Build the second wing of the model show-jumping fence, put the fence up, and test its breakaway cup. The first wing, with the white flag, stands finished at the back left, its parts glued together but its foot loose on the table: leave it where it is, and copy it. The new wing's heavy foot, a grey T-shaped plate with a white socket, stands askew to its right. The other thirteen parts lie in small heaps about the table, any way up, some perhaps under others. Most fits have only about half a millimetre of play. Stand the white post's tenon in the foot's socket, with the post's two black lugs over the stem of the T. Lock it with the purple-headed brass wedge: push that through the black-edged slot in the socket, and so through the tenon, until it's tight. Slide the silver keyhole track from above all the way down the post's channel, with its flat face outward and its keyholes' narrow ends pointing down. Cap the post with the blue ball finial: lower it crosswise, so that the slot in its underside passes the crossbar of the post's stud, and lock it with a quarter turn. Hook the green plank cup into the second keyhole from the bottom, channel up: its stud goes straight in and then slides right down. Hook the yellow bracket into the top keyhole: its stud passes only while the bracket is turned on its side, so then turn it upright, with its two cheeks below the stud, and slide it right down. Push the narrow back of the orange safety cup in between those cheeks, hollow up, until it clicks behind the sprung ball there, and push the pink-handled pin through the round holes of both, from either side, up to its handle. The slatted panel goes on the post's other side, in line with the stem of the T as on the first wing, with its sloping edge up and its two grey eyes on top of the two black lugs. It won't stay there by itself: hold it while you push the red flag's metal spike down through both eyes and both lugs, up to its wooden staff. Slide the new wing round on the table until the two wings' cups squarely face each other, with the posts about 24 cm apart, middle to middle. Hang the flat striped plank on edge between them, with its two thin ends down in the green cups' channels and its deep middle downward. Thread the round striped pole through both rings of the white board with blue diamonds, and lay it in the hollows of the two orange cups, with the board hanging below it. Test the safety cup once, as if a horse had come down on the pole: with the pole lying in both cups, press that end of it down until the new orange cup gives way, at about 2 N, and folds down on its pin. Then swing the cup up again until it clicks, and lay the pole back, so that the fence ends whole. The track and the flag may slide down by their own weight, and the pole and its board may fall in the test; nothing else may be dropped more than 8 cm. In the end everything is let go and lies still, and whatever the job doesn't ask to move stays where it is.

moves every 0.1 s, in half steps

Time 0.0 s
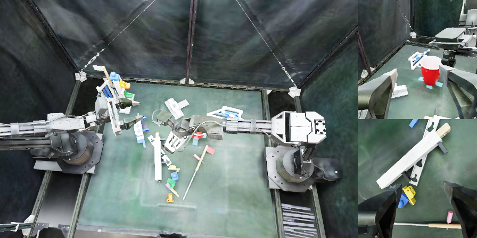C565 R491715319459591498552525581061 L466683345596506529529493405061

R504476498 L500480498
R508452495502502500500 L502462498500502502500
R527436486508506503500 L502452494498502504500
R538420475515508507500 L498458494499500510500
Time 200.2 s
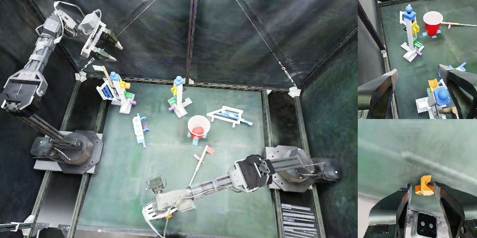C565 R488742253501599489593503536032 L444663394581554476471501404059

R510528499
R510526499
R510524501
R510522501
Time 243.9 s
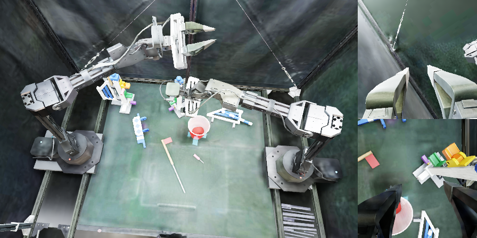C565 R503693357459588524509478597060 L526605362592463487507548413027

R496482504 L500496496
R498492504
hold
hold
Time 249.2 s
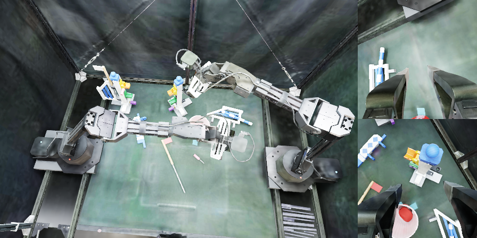C565 R509681370452583530553500585060 L558706317565575508472534411027

L476534500506504524500
L472536496506506526500
L464540497506506532500
L472528498506504524500
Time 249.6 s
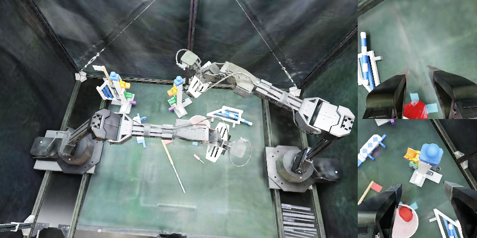C565 R509681370452583530553500585060 L552716317550586509462531413027

L466530494504506526500
L457536493504510532500
L445544494505512538500
L441544490503512540500
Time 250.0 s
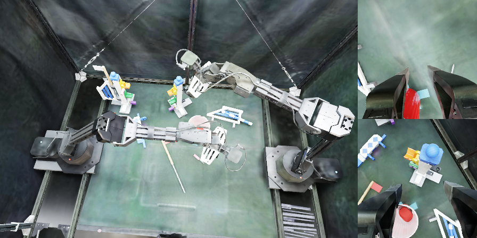C565 R509681370452583530553500585060 L544724315531595509451524416027

L439536488503512542500
L441530488503512538500
L459516491502510526500
L465508492499508520500
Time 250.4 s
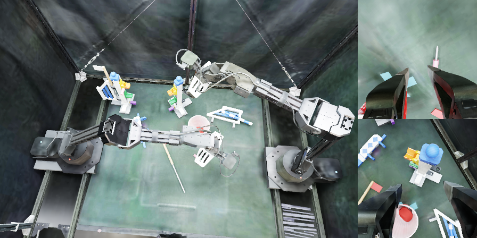C565 R509681370452583530553500585060 L534731313510599508441512420027

L470502494499508518500
L470504498499506518500
L474502498501506516500
L482496497501504510500
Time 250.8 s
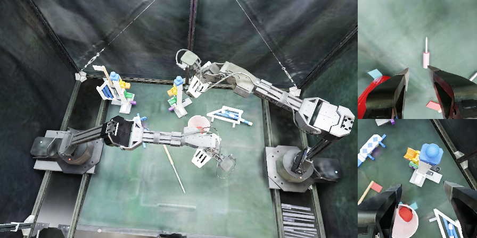C565 R509681370452583530553500585060 L529734312498600508437505422027

L486494499501504508500
L486492497501504508500
L486494497499504508500
L488492499499504508500
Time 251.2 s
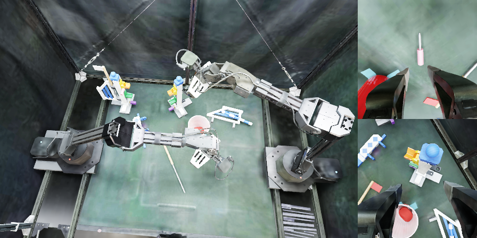C565 R509681370452583530553500585060 L526734312492599507435501424027

L486494499499504508500
L490492501
L498490500
L500490502
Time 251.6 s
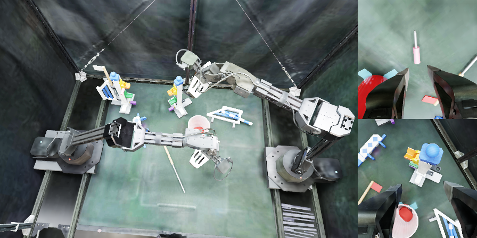C565 R509681370452583529553500585060 L524735311489599507434498425027

L500490500
L502490500
L500490500
L500488502
L500490500
L500490500
L502490502
L498492500
L500492500
L500494502
L500496500
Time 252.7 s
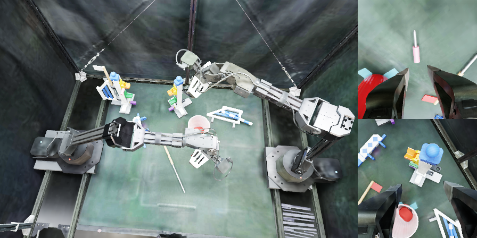C565 R509681370452583529553500585060 L524734311489599507434498425027

hold
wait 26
L500516502502500498500
L496534500504500498500
L494548502
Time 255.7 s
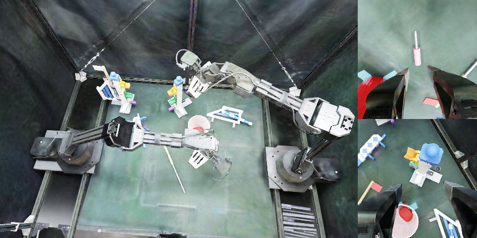C565 R509681370452583529553500585060 L524738312490599508434499425027

L494558502504498496500
L496548504
L498536504
L498520502
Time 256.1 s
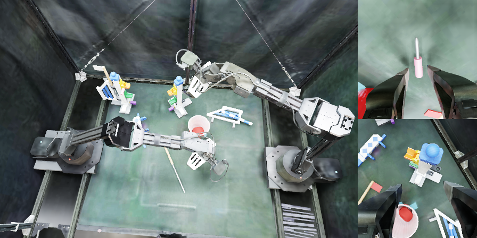C565 R509681370452583529553500585060 L523745313492599509434502425027

L498514500
L498510502
L498508500
L498508502
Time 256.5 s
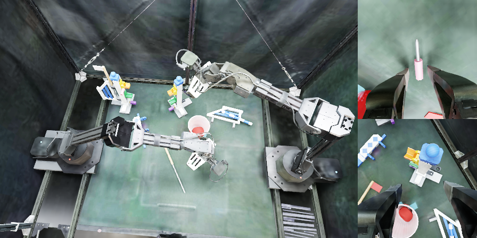C565 R509681370452583529553500585060 L523746313492599509434502425027

L498506500
L498506500
L498506500
L498506500
L498506500500500502494
L498506502500500502494
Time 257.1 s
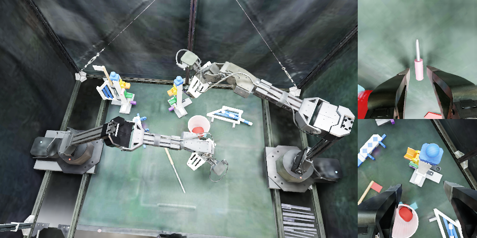C565 R509681370452583529553500585060 L523746313492599509434502425023

L496506502
L498506502
L500506502
L498506500
L500506500
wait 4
L500502500500500500479
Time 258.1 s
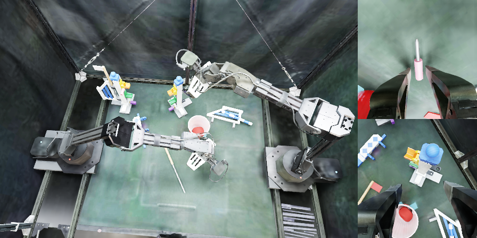C565 R509681370452583529553500585060 L523746313492599509434502425016

L500504498500500500479
L500502500500500500490
L500500500500500500490
L500502500500500500490
L498496500
L500488502
L500468500
L500454496
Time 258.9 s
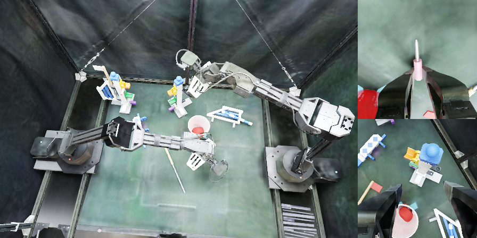C565 R509681370452583529553500585060 L523746312491599510434501425010

L504440496
L506430496
L508440497
L510452497498502494490
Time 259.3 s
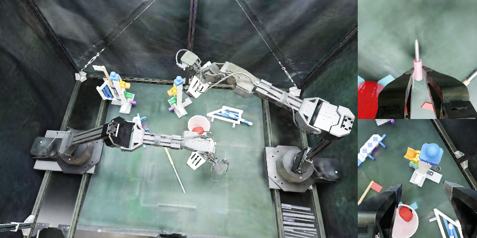C565 R509681370452583529553500585060 L522742313488599510434500424010

L508458497498502494490
L508460499499502492490
L508466497500502494490
L508464497500500494490
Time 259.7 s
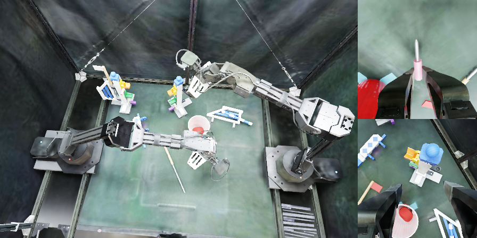C565 R509681370452583529553500585060 L523740312489599510434500425010

L506472498
L504482498
L504490498
L500496498
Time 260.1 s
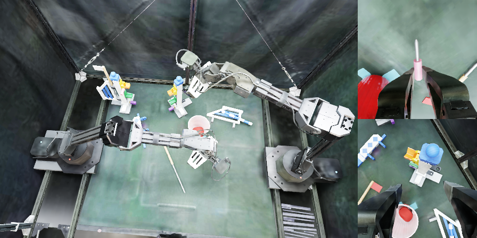C565 R509681370452583529553500585060 L523737312491599509434501425010

hold
hold
hold
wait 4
L482492503
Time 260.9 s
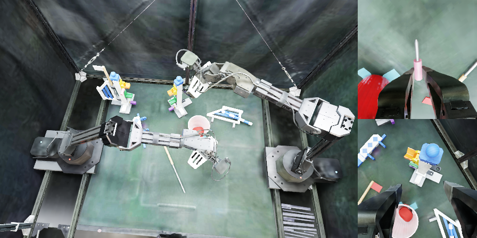C565 R509681370452583529553500585060 L523736312491599510434501425010

L466484506500502500490
L448484528512510505490
L439488544523518508490
L451498540521518511490
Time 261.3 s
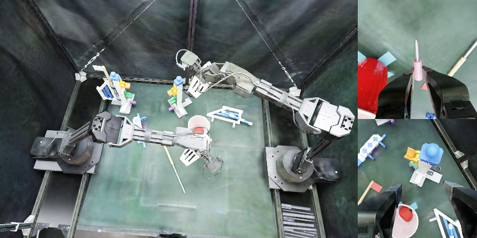C565 R509681370452583529553500585060 L515733317490598517429505430010

L457500543523520512490
L456500551527524514490
L452498558531528518490
L452492560531528520490
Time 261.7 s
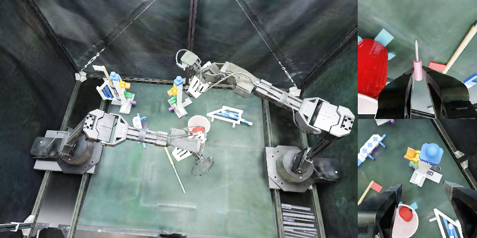C565 R509681370452583529553500585060 L508731325486593534419509442010

L456490559531528520490
L456490559534528522490
L462486557534528522490
L464486557532528524490
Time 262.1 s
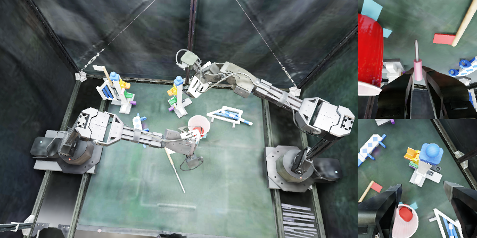C565 R509681370452583529553500585060 L501727335485584553409509460010

L466482555532528524490
L468478552532528524490
L471474548534528526490
L473476546532528528490
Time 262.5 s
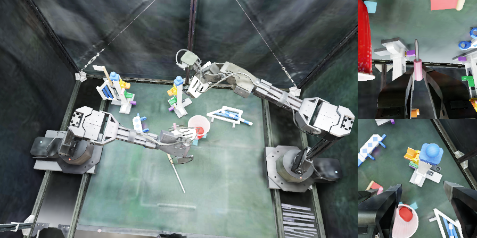C565 R509681370452583529553500585060 L497722344485571569403502477010

L475474544532528526490
L477472544532528526490
L481470539534528528490
L485468537534528528490
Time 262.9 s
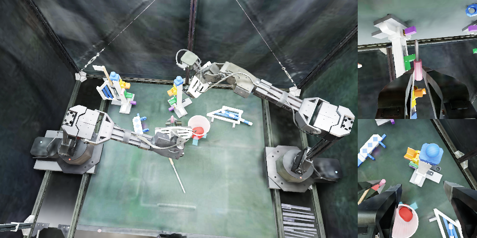C565 R509681370452583529553500585060 L494715350490555583401491494010

L488466531534526528490
L488466531534526528490
L490464527534524530490
L494466523534526530490
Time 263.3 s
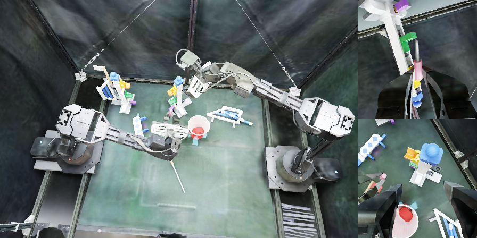C565 R509681370452583529553500585060 L492707355497538592403477507010

L497464518534526530490
L499466516534526530490
L499466512534524530490
L501466510536524530490
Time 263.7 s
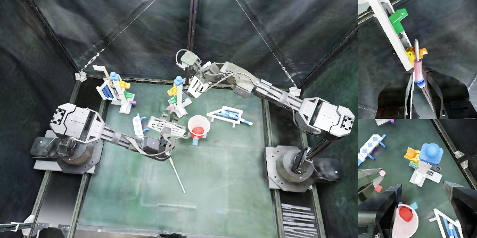C565 R509681370452583529553500585060 L492700357507521597409460516010

L504466506536524530490
L506468502536524530490
L506468498538522529490
L508470495538522529490
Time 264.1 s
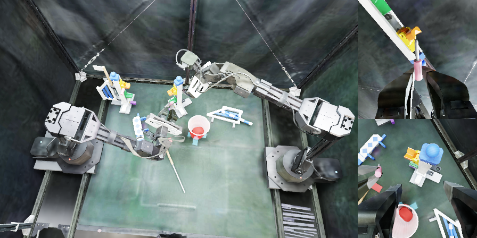C565 R509681370452583529553500585060 L493692358519504598419445518010

L509472491538522529490
L511474489538522529490
L513478485540522529490
L513480481540522529490
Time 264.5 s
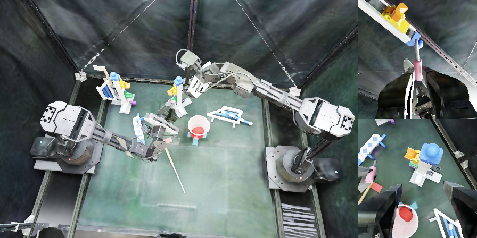C565 R509681370452583529553500585060 L495685356533487594430430515010

L512484477540522527490
L514486473540522527490
L516490471540522527490
L516492469542522527490
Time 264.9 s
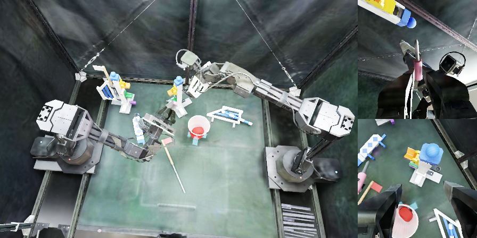C565 R509681370452583529553500585060 L497680352547473584441419507010

L514498469542520527490
L516502467542520527490
L514508471542520525490
L514512473542520523490
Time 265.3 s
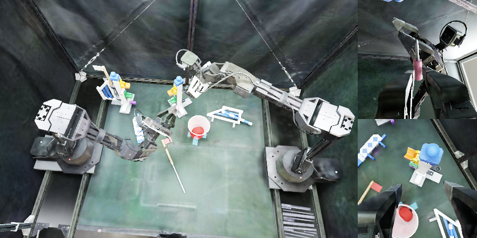C565 R509681370452583529553500585060 L500677345561462569451413495010

L515524479544518523490
L517538485544518523490
L523564510536516524490
L526586534530514522490
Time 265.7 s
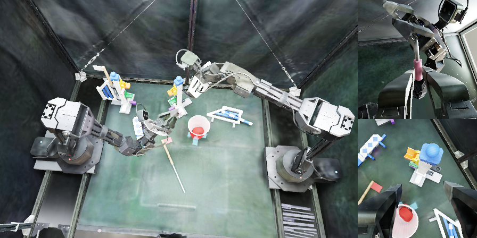C565 R509681370452583529553500585060 L503678343572453552456412481010

L523586542521508519490
L516584553511506515490
L512584555505504512490
L510582559503502510490
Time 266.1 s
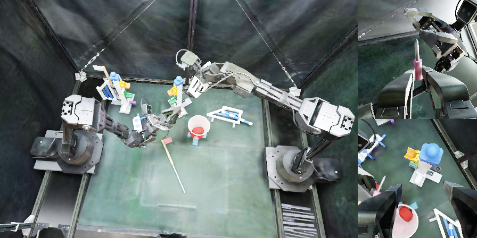C565 R509681370452583529553500585060 L505688351576454546460411477010

L508570552501500508490
L505562542500500506490
L505560536498500506490
L500554534498500506490
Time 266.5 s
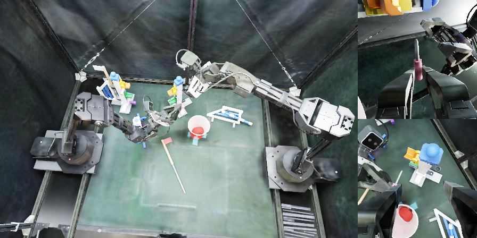C565 R509681370452583529553500585060 L506694357577454545460411477010

L498548532498498506490
L498546526498500506490
L499542520500500506490
L497540518500498506490
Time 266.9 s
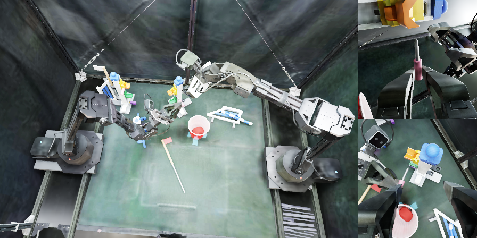C565 R509681370452583529553500585060 L506697360577455545461411478010

L497540518
L497542520498500506490
L498542522498500506490
L497538518498498506490
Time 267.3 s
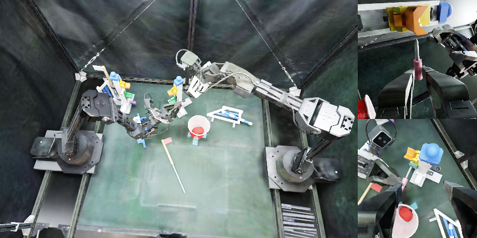C565 R509681370452583529553500585060 L506698362577455545461411478010

L497534514
L497532508
L499532508
L497534508498498506490
L499532508
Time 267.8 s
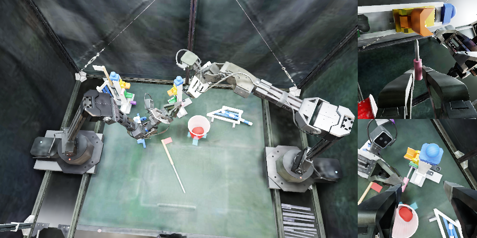C565 R509681370452583529553500585060 L506700363578456545462410478010

L497524508
L496514506
L498506504
hold
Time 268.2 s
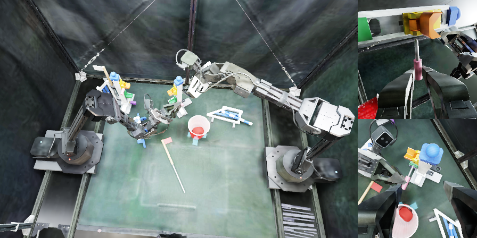C565 R509681370452583529553500585060 L505702364578457546463410478010

hold
hold
hold
L498502500
L498500500
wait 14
L498500500
L496498504
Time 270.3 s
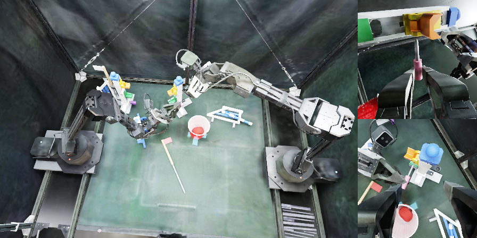C565 R509681370452583529553500585060 L505703364578457546463410478010

L498500504
hold
hold
L498498502
L498496502
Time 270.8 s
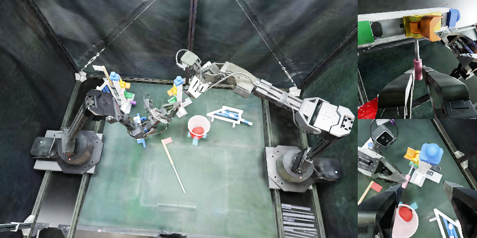C565 R509681370452583529553500585060 L505703364578457546463410478010

L496500506
L495500508
L495498510
L495498508
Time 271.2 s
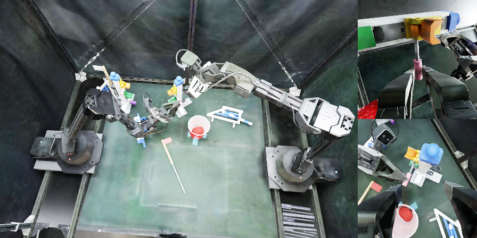C565 R509681370452583529553500585060 L504703366578458546463409479010

L496498506
L496498502
L498496502
L496498504
L498498504
hold
L498498504
hold
hold
L498496502
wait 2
L502500496506502504490
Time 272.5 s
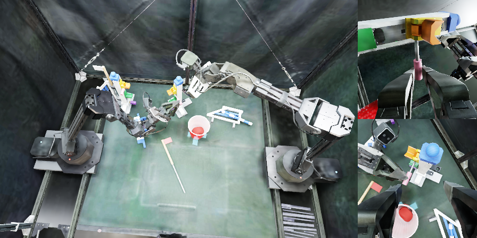C565 R509681370452583529553500585060 L504703366578458546463409478010

L503502492510504505490
L504500494510502505490
L504498494506502504490
L503498492
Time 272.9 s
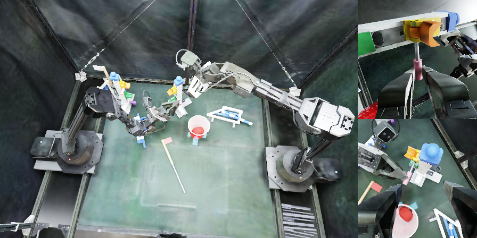C565 R509681370452583529553500585060 L504703366579458544465410475010

L502498496
L502494496
L500494498
L500494498
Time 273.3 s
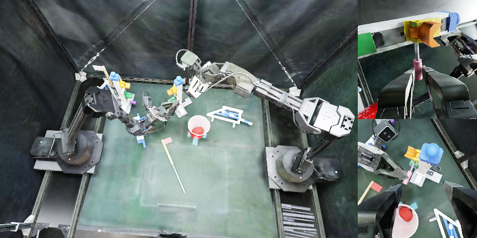C565 R509681370452583529553500585060 L504703366580458543465409475010

L500494500
L500494500
L500494500
L500496498
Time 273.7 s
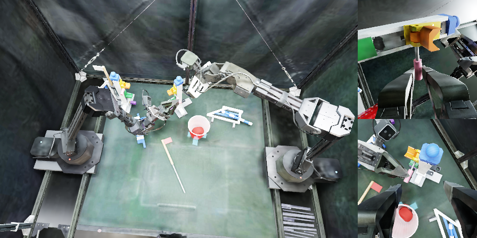C565 R509681370452583529553500585060 L503703367580458543466409475010

L502496496
L502496494
L502498496
L502498496
L504498494
L502498496
L502498496
L502498494
L502500496
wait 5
L498500504
L495500508498500498490
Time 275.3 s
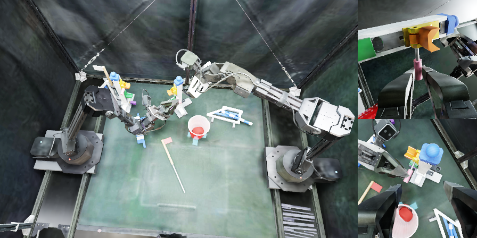C565 R509681370452583529553500585060 L503703367580457543465410475010

L493500511
L489500517
L487500519496502498490
L487498519
